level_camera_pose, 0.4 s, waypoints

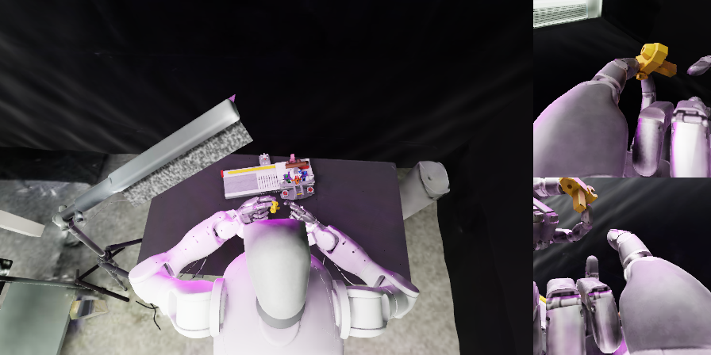R 83 1113 367, -69 -71 16, 56 -66 -51, 30, tips -45 -76 198, -44 -115 199, -26 -79 97, -5 -80 91, 14 -85 82. L 17 1053 359, 78 -62 -10, 58 65 50, 12, tips -39 91 189, -39 113 191, -22 83 95, -3 85 90, 15 90 78. Camera 1301, -1 91 40, 100 1 0
R521778342431429516556434449030t500500500i500500500m500500500r500500500l500500500 L504763340578438490558565550012t500500500i500500500m500500500r500500500l500500500

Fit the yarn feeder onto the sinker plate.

R511773335453418533575443467032i500501500 L504763340578438490558565550000
